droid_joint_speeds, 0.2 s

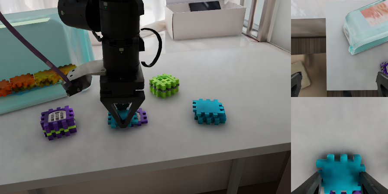R joints 53 125 86 -48 -2 -38, 242 25 19, 1 7 -100, 100 2 1, 44. L joints 14 74 90 -79 5 11, 272 363 313, 47 3 -88, 3 -100 -1, 90. Camera -101 6 251, 86 -6 -51, -9 -99 -4

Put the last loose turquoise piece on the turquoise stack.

[0.01, -0.09, 0.09, -0.17, 0.00, 0.01, 0.59, 0.00, 0.00, 0.00, 0.00, 0.00, 0.00, 0.00]
